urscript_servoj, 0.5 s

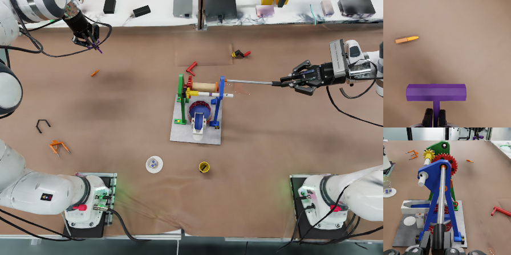R joints 22 -32 -17 -157 64 123 -118, 373 -298 321, 9 87 -48, 100 -9 2, 16. L joints -11 20 11 -99 -10 117 -40, 641 493 229, -1 -5 -100, 69 -72 3, 7. Camera -10 28 930, 33 2 -94, 0 -100 -3
servoj([0.3922, -0.5650, -0.2945, -2.7436, 1.1210, 2.1448, -2.0585]) # right
rq_move(206) # right
servoj([-0.1860, 0.3429, 0.1927, -1.7275, -0.1732, 2.0452, -0.6987]) # left
rq_move(235) # left

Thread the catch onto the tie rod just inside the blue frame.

rq_move(254) # right
servoj([-0.2581, 0.2280, 0.1640, -1.7883, -0.0856, 1.9979, -0.7548]) # left
rq_move(255) # left
